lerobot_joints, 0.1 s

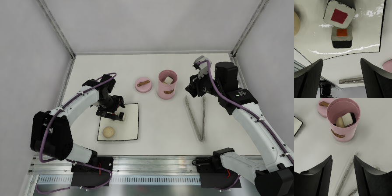R joints 14 64 59 -27 -22 -12, 306 -167 240, 68 54 -49, 62 -78 -1, 36. L joints -17 87 61 -60 5 -93, 243 177 88, 2 -11 -99, 97 -24 4, 68. Camera -104 12 846, 50 3 -87, 1 -100 -3
{"right_j1.pos": 14.4, "right_j2.pos": 63.9, "right_j3.pos": 58.9, "right_j4.pos": -27.1, "right_j5.pos": -21.5, "right_j6.pos": -12.4, "right_grip.pos": 42, "left_j1.pos": -16.8, "left_j2.pos": 86.8, "left_j3.pos": 60.6, "left_j4.pos": -60.1, "left_j5.pos": 5.0, "left_j6.pos": -92.7, "left_grip.pos": 79}

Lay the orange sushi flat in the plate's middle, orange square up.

{"right_j1.pos": 14.4, "right_j2.pos": 63.9, "right_j3.pos": 58.9, "right_j4.pos": -27.1, "right_j5.pos": -21.5, "right_j6.pos": -12.4, "right_grip.pos": 42, "left_j1.pos": -16.6, "left_j2.pos": 87.3, "left_j3.pos": 59.9, "left_j4.pos": -58.9, "left_j5.pos": 5.0, "left_j6.pos": -92.2, "left_grip.pos": 78}
